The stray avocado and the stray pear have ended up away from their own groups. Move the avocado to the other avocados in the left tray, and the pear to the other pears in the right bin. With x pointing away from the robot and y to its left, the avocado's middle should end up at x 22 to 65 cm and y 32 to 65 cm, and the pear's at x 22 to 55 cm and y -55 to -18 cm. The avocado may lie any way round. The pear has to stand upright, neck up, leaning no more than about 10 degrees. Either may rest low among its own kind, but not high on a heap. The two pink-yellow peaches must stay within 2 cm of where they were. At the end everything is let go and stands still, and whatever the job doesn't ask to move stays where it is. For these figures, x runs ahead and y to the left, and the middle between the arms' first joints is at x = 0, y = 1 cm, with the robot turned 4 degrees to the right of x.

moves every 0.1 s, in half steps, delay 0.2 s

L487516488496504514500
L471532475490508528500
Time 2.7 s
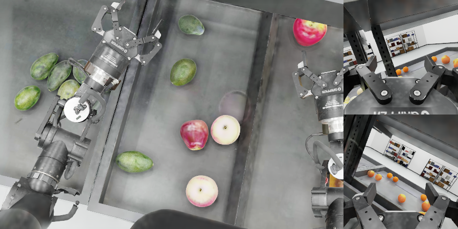C573 R585733362493490599589454502087e574717242 L489724381557477579419469550088e432726272

L458540470489510536500
L460540469492510539500
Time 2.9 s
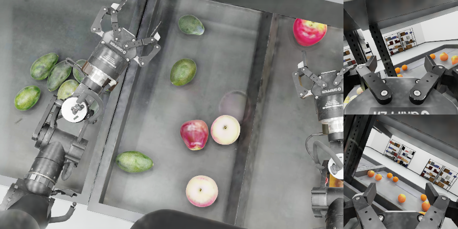C573 R585733362493490599589454502087e574717242 L486728379562487578424463554088e426726270

L464538470494512539500e427478492
L467536471494514539500e431472499
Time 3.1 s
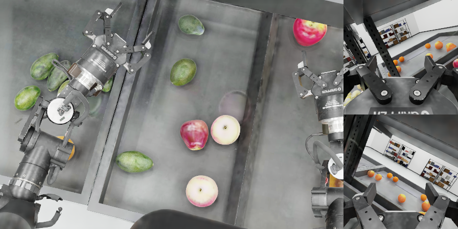C573 R585733362493490599589454502087e574717242 L483731377565495576430456556088e421725268

L465534475494516539500
L468532475497518539500
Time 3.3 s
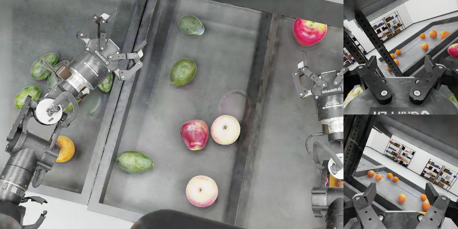C573 R585733362493490599589454502087e574717242 L480735374568506573439449561088e415722268

L469530477499518538500
L470530478500518537500
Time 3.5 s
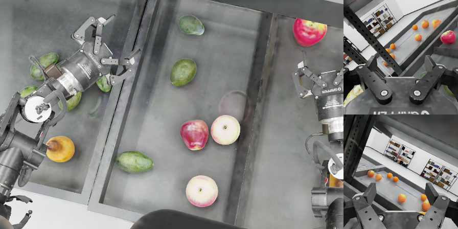C573 R585733362493490599589454502087e574717242 L477738371571516568451442565088e409719268

L470528478502518536500
L472526480502520536500
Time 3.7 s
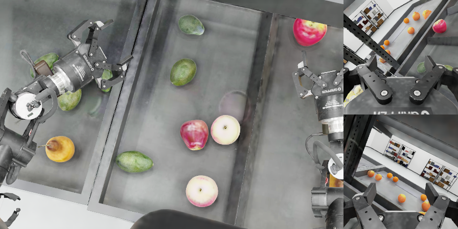C573 R585733362493490599589454502087e574717242 L474742368573528562466436569088e404716269

L473522481502522536500e456446525
L473522481505522536500e457440530
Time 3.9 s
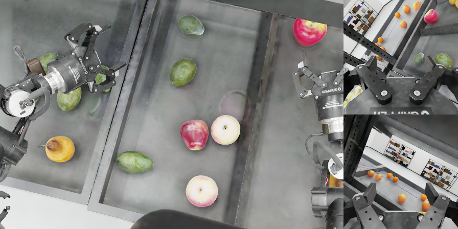C573 R585733362493490599589454502087e574717242 L471745366574537557479432571088e401711271

L468522485506522534500
L473520484506524534500
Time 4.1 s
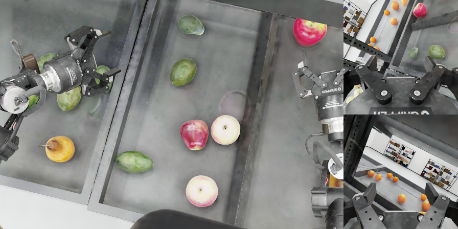C573 R585733362493490599589454502087e574717242 L469747364573543553490430571088e398708273

L473522484505524533500
L474520483506524532500e481448527
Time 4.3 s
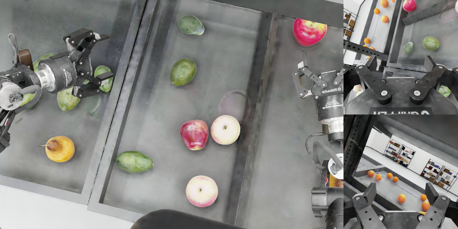C573 R585733362493490599589454502087e574717242 L467749362572551547505429570088e396704275

L474522483506524532500e482444529
L470518487508526533500
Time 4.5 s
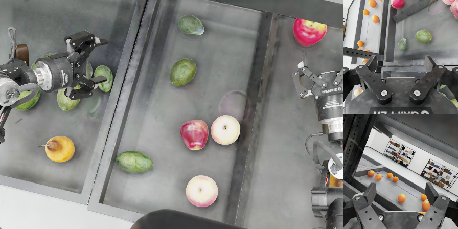C573 R585733362493490599589454502087e574717242 L464753359569560540522429567088e393698278

L474516488508528530500
L476520484506526529500
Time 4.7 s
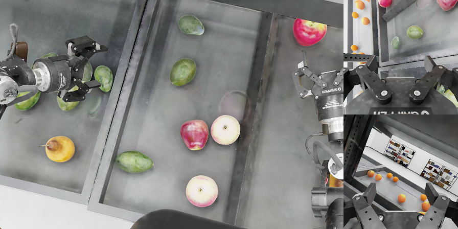C573 R585733362493490599589454502087e574717242 L462755358566565537533430564088e393695279

L476522484506526529500e497460524
L477522483506528529500e497456524
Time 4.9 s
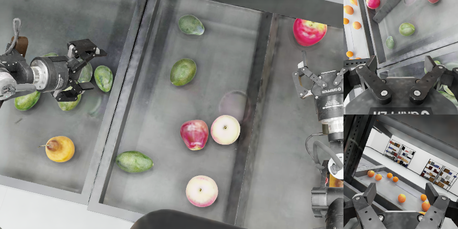C573 R585733362493490599589454502087e574717242 L459757356562571532546433558088e393693281

L474516488509528529500
L477514488508528528500
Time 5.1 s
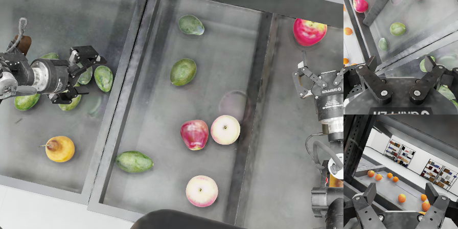C573 R585733362493490599589454502087e574717242 L457760353557577527559438552088e393690283

L477520480505530527500
L479522481505530527500e504472517
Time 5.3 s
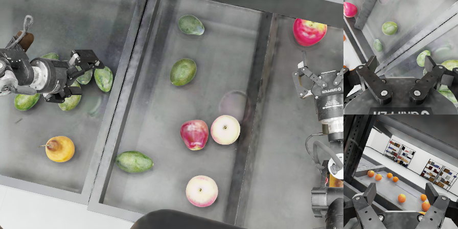C573 R585733362493490599589454502087e574717242 L455762352552582524570443544088e393688285

L477524480505530527500e506470519
L477516486507530526500
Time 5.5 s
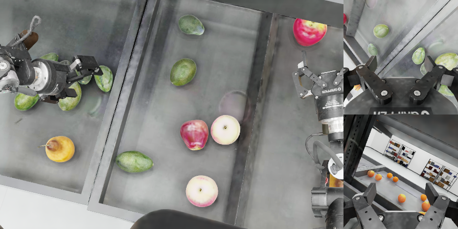C573 R585733362493490599589454502087e574717242 L451766349544588519582452533088e394685287

L480518483505530524500
L478524477504530526500
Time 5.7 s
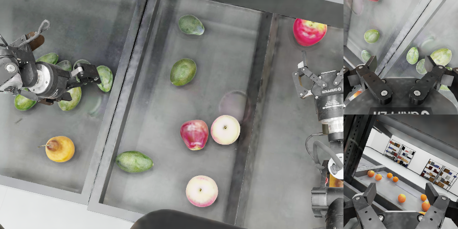C573 R585733362493490599589454502087e574717242 L449767348539590517587458525088e394684288

L481526475504532526500e507482515
L481528475503532524500e510480518
